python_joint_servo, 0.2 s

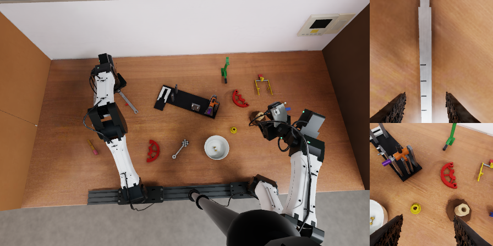R joints -27 58 48 -45 -36 -40, 270 -273 219, 67 31 -67, 42 -91 0, 50. L joints 13 149 130 -57 -6 -24, 539 386 34, 22 15 -96, 61 -79 2, 39. Camera 29 56 949, 31 -2 -95, -5 -100 0
right.servo_j([-0.470, 1.020, 0.840, -0.792, -0.622, -0.703])
right.gripper.move(0.050)
left.servo_j([0.222, 2.596, 2.272, -1.000, -0.099, -0.426])
left.gripper.move(0.039)

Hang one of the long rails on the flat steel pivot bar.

right.gripper.move(0.051)
left.servo_j([0.227, 2.638, 2.301, -0.983, -0.100, -0.418])
